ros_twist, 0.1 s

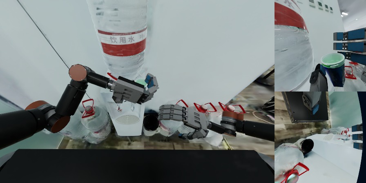R 363 -246 689, 10 34 -93, -74 -60 -30, 142, tips -102 -34 149, -162 -199 128, -135 -219 125, -108 -241 119. L 513 -13 941, 96 -26 -1, -26 -95 18, 44, tips -100 59 139, -112 135 142, -70 127 131, -42 138 124. Base. Head 0 48. Camera 129 -1 1291, 67 0 -74, 0 -100 0

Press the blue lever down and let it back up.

right_twist: {linear: {x: 0.000, y: 0.000, z: 0.000}, angular: {x: 0.00, y: 0.00, z: 0.00}}
right_gripper: {position: 0.141}
right_thumb: {thumb_x: 0.000, thumb_y: 0.000, thumb_z: 0.000}
right_index: {index_x: 0.000, index_y: 0.000, index_z: 0.000}
right_middle: {middle_x: 0.000, middle_y: 0.000, middle_z: 0.000}
right_ring: {ring_x: 0.000, ring_y: 0.000, ring_z: 0.000}
left_twist: {linear: {x: 0.142, y: -0.004, z: -0.035}, angular: {x: -0.01, y: -0.03, z: 0.07}}
left_gripper: {position: 0.042}
left_thumb: {thumb_x: 0.000, thumb_y: 0.000, thumb_z: 0.000}
left_index: {index_x: 0.000, index_y: 0.000, index_z: 0.000}
left_middle: {middle_x: 0.000, middle_y: 0.000, middle_z: 0.000}
left_ring: {ring_x: 0.000, ring_y: 0.000, ring_z: 0.000}
cmd_vel: {linear: {x: 0.000, y: 0.000}, angular: {z: 0.00}}
head: {pan: 0.00, tilt: 0.00}
